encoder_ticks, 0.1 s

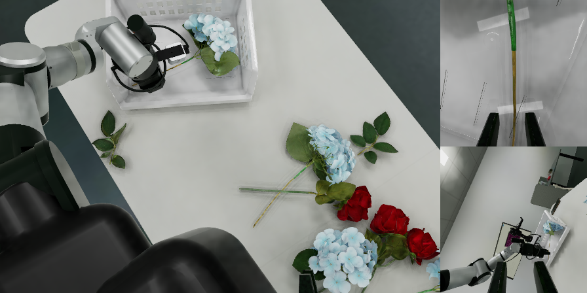R joints -9 -52 43 -99 -10 -46 -2, 263 -92 279, 51 84 17, 34 -2 -94, 27. L joints -21 58 -25 -61 66 41 110, 287 504 39, 20 5 -98, -23 -97 -10, 27. Camera 143 4 1174, 15 21 -97, 81 -58 0
1943,1457,2534,924,1929,1523,2030,27,1814,2708,1759,1357,2804,2518,3305,27

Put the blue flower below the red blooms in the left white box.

1943,1457,2534,924,1929,1523,2030,28,1834,2740,1773,1314,2811,2529,3283,28
